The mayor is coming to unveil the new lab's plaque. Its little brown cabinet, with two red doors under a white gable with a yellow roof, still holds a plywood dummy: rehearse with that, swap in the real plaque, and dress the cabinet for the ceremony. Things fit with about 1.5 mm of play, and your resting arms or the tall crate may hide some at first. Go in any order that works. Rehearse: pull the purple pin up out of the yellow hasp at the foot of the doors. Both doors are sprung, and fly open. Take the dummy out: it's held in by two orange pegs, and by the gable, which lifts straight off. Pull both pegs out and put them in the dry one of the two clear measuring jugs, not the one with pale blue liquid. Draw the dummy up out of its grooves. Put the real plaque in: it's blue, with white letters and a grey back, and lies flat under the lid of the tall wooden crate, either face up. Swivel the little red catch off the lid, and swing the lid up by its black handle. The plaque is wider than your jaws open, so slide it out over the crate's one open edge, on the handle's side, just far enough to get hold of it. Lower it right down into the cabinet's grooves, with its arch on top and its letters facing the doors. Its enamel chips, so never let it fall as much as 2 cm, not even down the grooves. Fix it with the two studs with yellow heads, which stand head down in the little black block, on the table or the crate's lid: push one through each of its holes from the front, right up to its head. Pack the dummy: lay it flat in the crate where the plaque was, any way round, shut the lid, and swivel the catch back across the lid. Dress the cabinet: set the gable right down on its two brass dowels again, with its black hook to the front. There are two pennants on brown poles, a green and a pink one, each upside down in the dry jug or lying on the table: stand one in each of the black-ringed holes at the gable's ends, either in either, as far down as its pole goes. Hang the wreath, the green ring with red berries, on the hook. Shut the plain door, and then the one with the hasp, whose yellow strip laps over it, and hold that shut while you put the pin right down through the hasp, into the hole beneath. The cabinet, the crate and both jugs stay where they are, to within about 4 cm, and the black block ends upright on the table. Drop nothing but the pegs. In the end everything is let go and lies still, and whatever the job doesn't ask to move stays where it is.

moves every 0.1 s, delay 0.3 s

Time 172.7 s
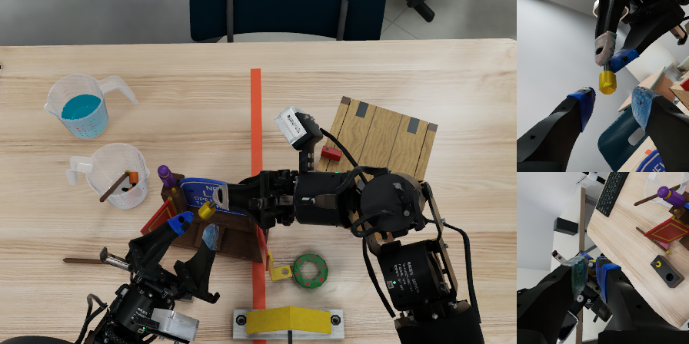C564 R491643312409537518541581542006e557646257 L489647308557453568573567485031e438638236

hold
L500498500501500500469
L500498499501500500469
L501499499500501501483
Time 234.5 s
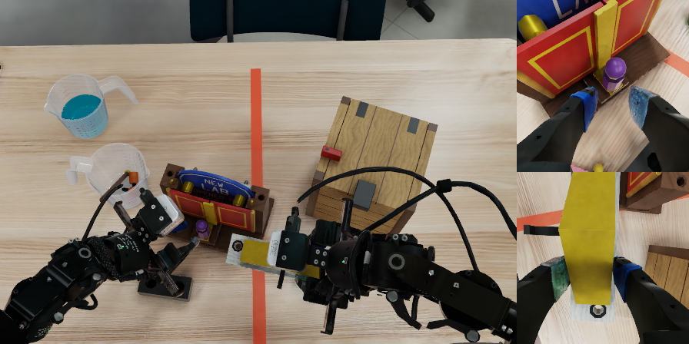C564 R519678304458587527520480596032e586625263 L480697320563562547560499420027e428633256

R472481534495502503490
R476491529492501502490
R478495525492500502490
R487498516496500501490
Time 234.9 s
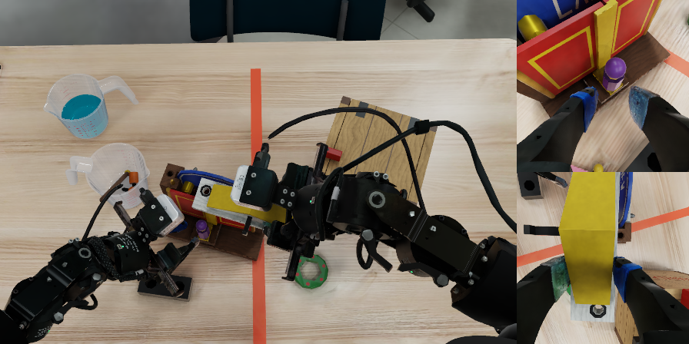C564 R507664317456585528526482595032e576629275 L480697320563562547560499420027e428633256

R489502513496499501490
R487505511493498501490
R486504511494498501490
R490504509495498501490
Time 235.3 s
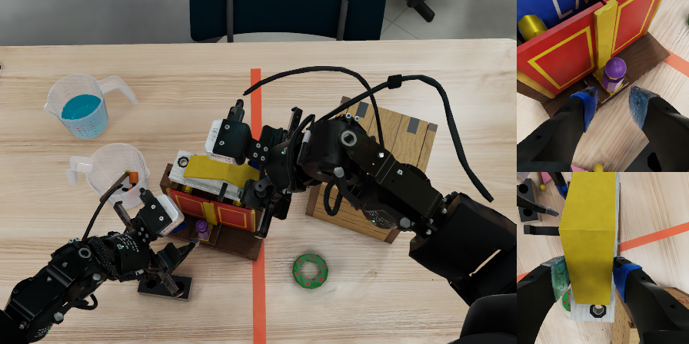C564 R500662325454587520527491596032e567629285 L480697320563562547560499420027e428633256

R492504507496498501490e494491511
R493503505497499500490e496490510
R495504503
R496506501
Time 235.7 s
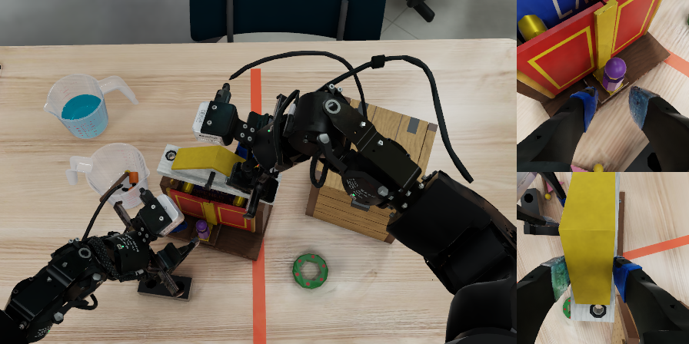C564 R496663329452587513524499597032e562628289 L480697320563562547560499420027e428633256

R496506501
R496506500
R497505499
R497505499
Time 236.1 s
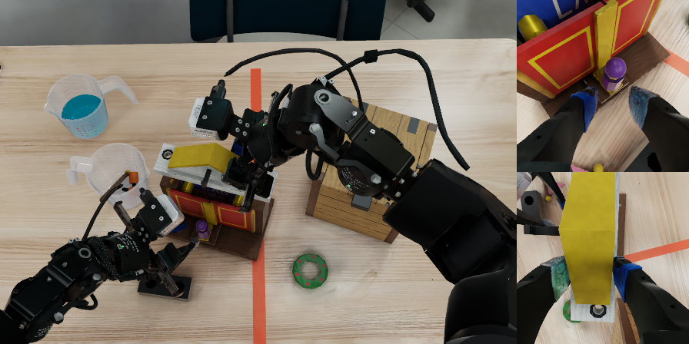C564 R495664331452587511524501597032e561626291 L480697320563562547560499420027e428633256

R497505500
R497504499e500497503
R497503499e501496503
R498501500
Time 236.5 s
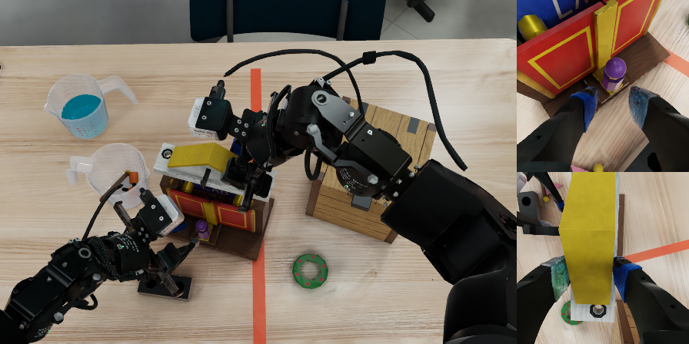C564 R494665331452587511524501597032e561626292 L480697320563562547560499420027e428633256

R500501502
hold
hold
hold
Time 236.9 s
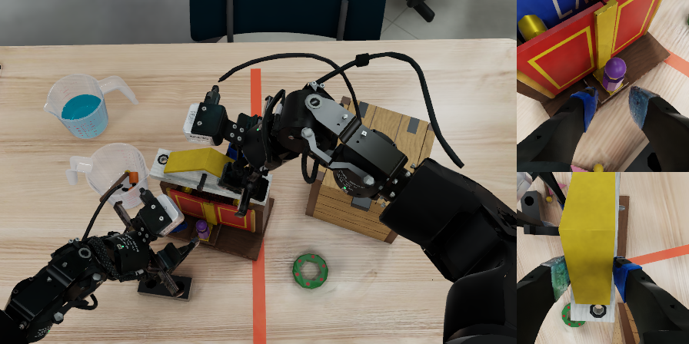C564 R493667330452587510522501598032e560625292 L480697320563562547560499420027e428633256

hold
hold
R500503501
R500505502
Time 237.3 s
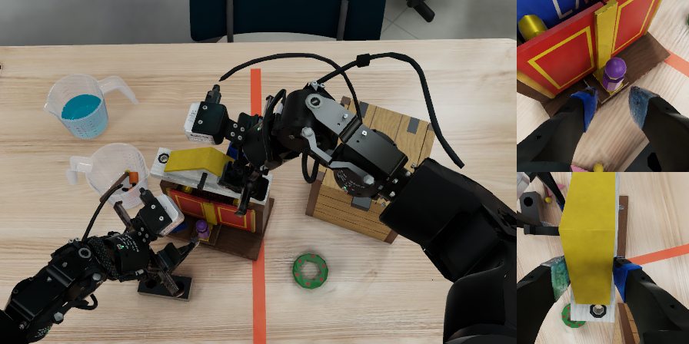C564 R493667330452587510523501597032e560625292 L480697320563562547560499420027e428633256

R501504501
R500504500
R499505501
R499505500
R498504498
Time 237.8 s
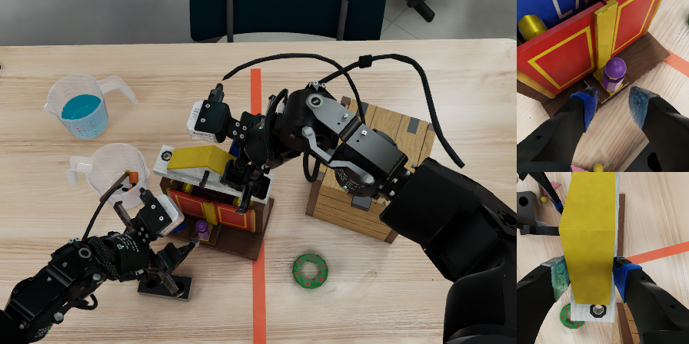C564 R494668332452587511524501597032e560625292 L480697320563562547560499420027e428633256

R497504498
R498504498
R498506498
R499509497e501498501
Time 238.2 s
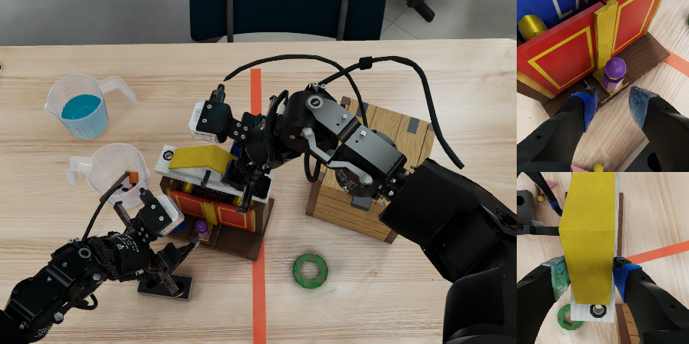C564 R494669332452587511525501597032e560625292 L480697320563562547560499420027e428633256

R500510497e501498501
R500500500500500500490
R500500500
hold
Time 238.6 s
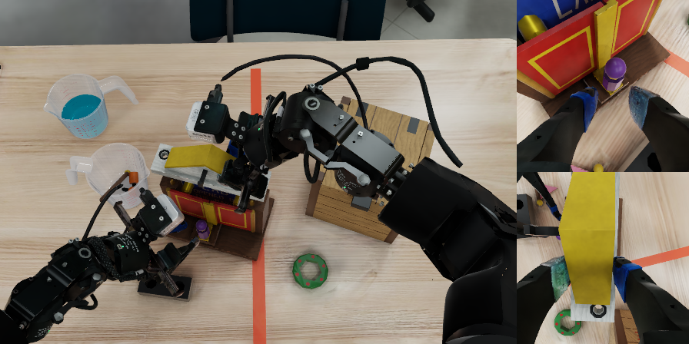C564 R493669333451586512523500597032e560625292 L480697320563562547560499420027e428633256

R500502499
R502496497
R504491496498500499490
R505487493497499499490
R505485494498500499490
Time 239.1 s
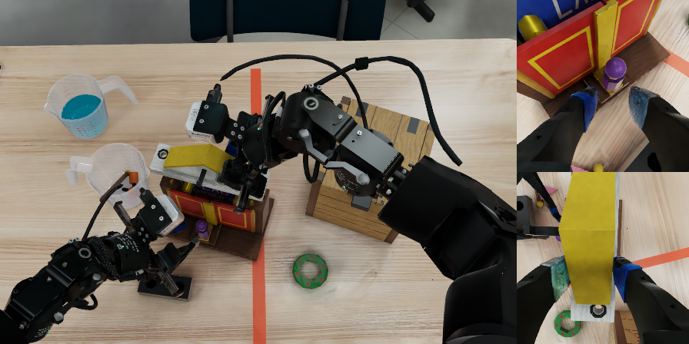C564 R492669333450586512523500597032e560625293 L480697320563562547560499420027e428633256

R502492497
R499500500
R499503501
R499503500
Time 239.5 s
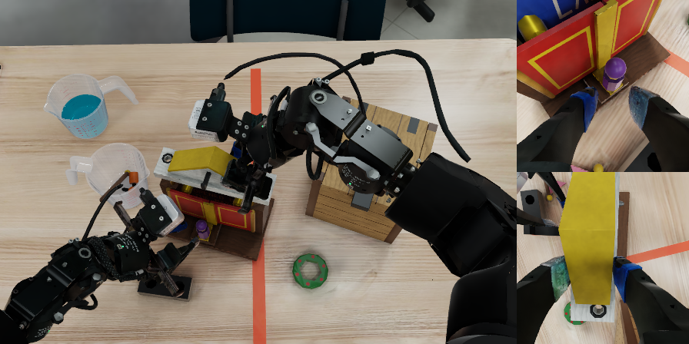C564 R495666330453588508524503597032e562623293 L480697320563562547560499420027e428633256

R499502500
hold
hold
R498500499
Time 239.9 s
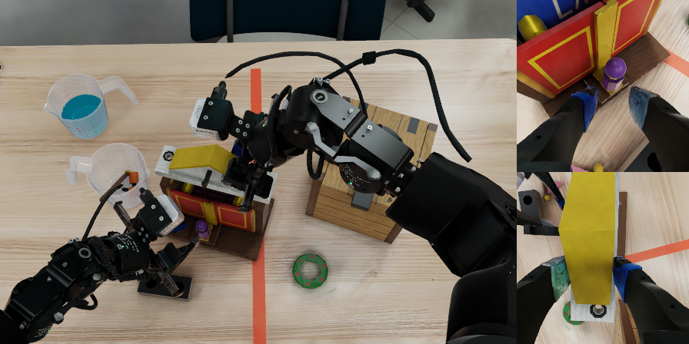C564 R495666331452587509524503597032e562623293 L480697320563562547560499420027e428633256

R498500499
R498499499
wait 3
R498502500
R497505501
R497505501
R499504501
R498504501
